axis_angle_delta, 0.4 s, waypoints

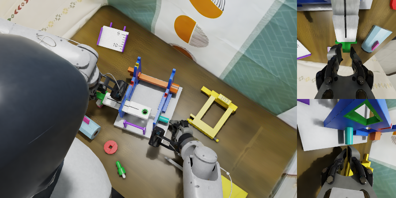R 408 -127 30, 45 62 -64, 73 15 66, 2. L 320 167 96, 1 -2 -100, -98 -22 -1, 22. Camera 113 -203 1105, 28 19 -94, 55 -83 0

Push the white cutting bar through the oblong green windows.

right position: 0.0 0.0 0.0; gripper: 0.1
left position: 0.4 -1.3 -0.1; rotation: 0.15 -0.16 0.98 0.1; gripper: 0.0
